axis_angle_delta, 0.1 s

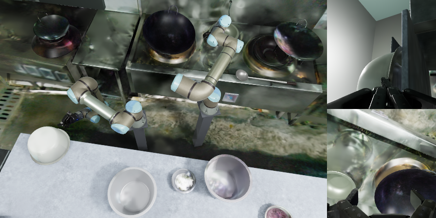R 374 -360 443, 50 0 -87, -2 100 -2, 88. L 94 931 -11, -60 64 48, -44 23 -87, 0. Camera -896 258 1676, 50 -10 -86, -19 -98 0

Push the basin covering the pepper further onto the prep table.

left position: 0.1 -0.1 0.7; rotation: -0.80 -0.59 -0.09 11.0
